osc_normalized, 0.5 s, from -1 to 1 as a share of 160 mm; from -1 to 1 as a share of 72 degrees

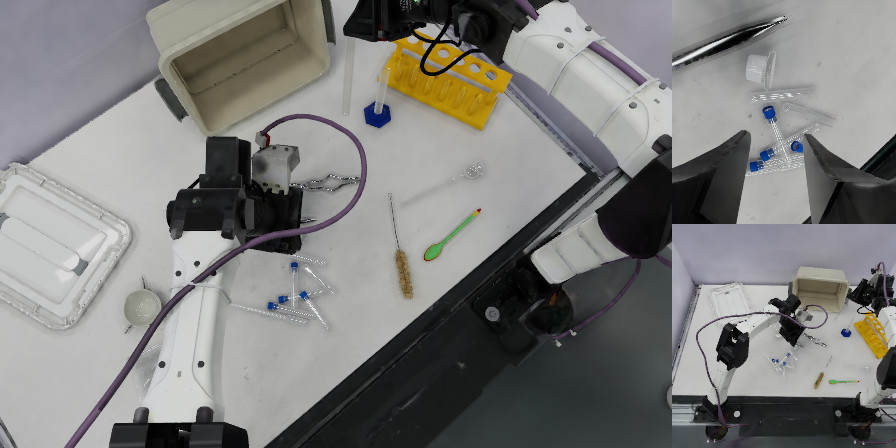R 471 -292 248, 82 26 -51, 1 89 47, 15. L 319 -21 92, -5 -40 -92, -75 -59 29, 38. Camera 149 5 791, 19 -15 -97, -64 -77 -1

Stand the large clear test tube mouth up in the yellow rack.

[-0.023, -0.447, 0.053, -0.129, -0.217, 0.095, 1.00, 0.036, -0.023, -0.130, -0.003, 0.022, -0.005, 0.20]
